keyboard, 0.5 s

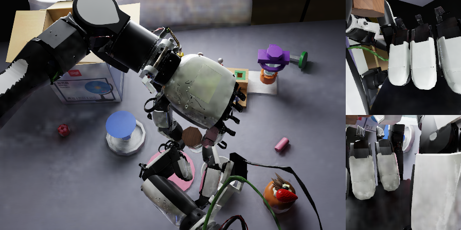R -6 599 263, 26 50 83, 95 0 -30, 26, tips 40 97 68, 43 45 73, 22 73 5, 37 71 -9, 48 71 -25. L -10 544 247, -19 72 -67, 96 0 -28, 29, tips 45 -98 70, 44 -43 73, 22 -72 11, 34 -72 -3, 47 -70 -18. Camera 712, -7 88 47, 100 8 0

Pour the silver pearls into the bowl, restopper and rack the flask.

R> x8 L> d1 f9 w2 i1 l1 x13
